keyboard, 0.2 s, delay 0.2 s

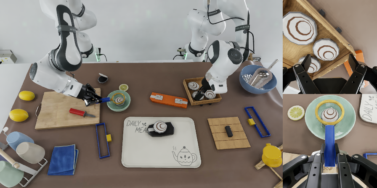R -218 800 536, 60 79 14, 23 0 -97, 20. L 331 839 601, -17 98 13, -59 1 -81, 85. Camera 891, 1 81 58, 100 -1 0

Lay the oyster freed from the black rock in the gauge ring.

R> x20 L> a22 r5 s19 q1
